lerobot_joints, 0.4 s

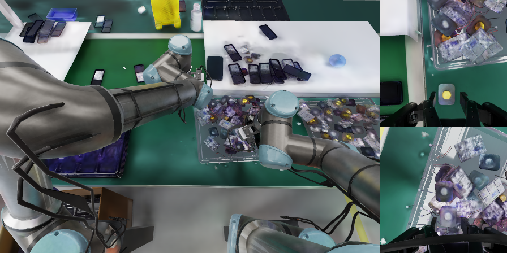R joints 79 -95 143 -147 -93 57, 381 -260 54, 14 -8 -99, 92 37 10, 50. L joints 53 -59 96 -127 -90 -124, 581 30 34, 0 1 -100, -100 6 0, 49. Camera 75 2 741, 46 -1 -89, 0 -100 1
{"right_j1.pos": 78.9, "right_j2.pos": -94.8, "right_j3.pos": 142.9, "right_j4.pos": -146.7, "right_j5.pos": -92.9, "right_j6.pos": 57.0, "right_grip.pos": 57, "left_j1.pos": 53.0, "left_j2.pos": -59.2, "left_j3.pos": 96.5, "left_j4.pos": -127.0, "left_j5.pos": -89.9, "left_j6.pos": -124.0, "left_grip.pos": 56}

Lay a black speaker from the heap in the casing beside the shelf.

{"right_j1.pos": 75.9, "right_j2.pos": -90.2, "right_j3.pos": 145.2, "right_j4.pos": -153.9, "right_j5.pos": -89.0, "right_j6.pos": 54.6, "right_grip.pos": 56, "left_j1.pos": 53.5, "left_j2.pos": -57.1, "left_j3.pos": 97.6, "left_j4.pos": -130.2, "left_j5.pos": -89.9, "left_j6.pos": -123.5, "left_grip.pos": 56}
